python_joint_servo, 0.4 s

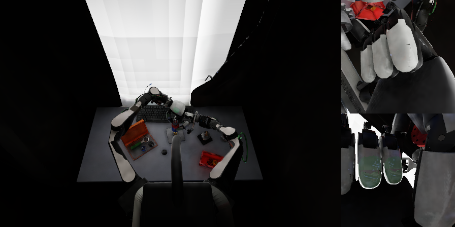R joints -45 -88 113 -44 64 46, 413 -5 128, -65 73 21, -74 -67 0, 21, tips 38 93 75, 40 49 82, 18 74 8, 34 71 -5, 48 69 -18. L joints 5 -91 106 110 -76 -36, 411 -3 200, -62 5 -79, -11 -99 2, 30, tips 29 -97 89, 32 -44 95, 16 -73 20, 28 -76 2, 48 -71 -4. Camera -169 15 1170, 55 1 -83, 2 -100 0
right.servo_j([-0.781, -1.527, 1.972, -0.765, 1.116, 0.798])
right.gripper.move(0.021)
right.move_thumb(0.038, 0.093, 0.075)
right.move_index(0.040, 0.049, 0.082)
right.move_middle(0.018, 0.074, 0.008)
right.move_ring(0.034, 0.071, -0.005)
right.move_little(0.048, 0.069, -0.018)
left.servo_j([0.082, -1.590, 1.846, 1.915, -1.323, -0.632])
left.gripper.move(0.030)
left.move_thumb(0.029, -0.097, 0.089)
left.move_index(0.032, -0.044, 0.095)
left.move_middle(0.016, -0.073, 0.020)
left.move_ring(0.028, -0.076, 0.002)
left.move_little(0.048, -0.071, -0.004)

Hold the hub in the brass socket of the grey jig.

right.servo_j([-0.781, -1.528, 1.973, -0.765, 1.116, 0.799])
right.gripper.move(0.010)
left.servo_j([0.098, -1.622, 1.897, 1.905, -1.358, -0.614])
left.gripper.move(0.015)
left.move_index(0.032, -0.044, 0.096)
